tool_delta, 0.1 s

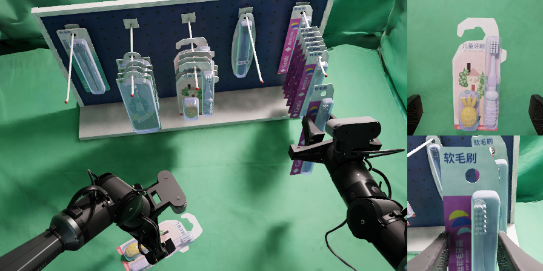R 198 655 394, -20 30 93, 98 13 16, 40. L -116 799 240, 19 98 11, 51 0 -86, 99. Camera 908, -2 87 49, 100 2 0

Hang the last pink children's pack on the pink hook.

R515521504489508486488 L498501501499499500501
